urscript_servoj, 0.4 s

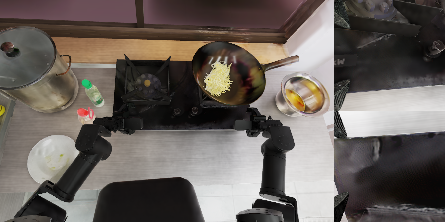R joints -3 -31 -15 -75 66 -17 58, 436 -531 91, 38 -11 -92, 93 1 38, 91. L joints -7 22 -31 -103 -47 23 -55, 454 62 123, 41 -42 -81, -90 -2 -44, 90. Camera 142 -9 1076, 33 -8 -94, -3 -100 8
servoj([-0.0445, -0.5421, -0.2549, -1.3129, 1.1591, -0.2968, 1.0174]) # right
rq_move(11) # right
servoj([-0.1222, 0.3852, -0.5469, -1.7986, -0.8233, 0.3953, -0.9639]) # left
rq_move(11) # left

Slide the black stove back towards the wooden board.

servoj([0.1726, -0.5234, -0.4137, -1.6513, 1.0675, -0.2663, 1.1570]) # right
rq_move(117) # right
servoj([-0.0365, 0.4351, -0.5294, -2.0097, -0.8765, 0.4899, -1.0460]) # left
rq_move(118) # left
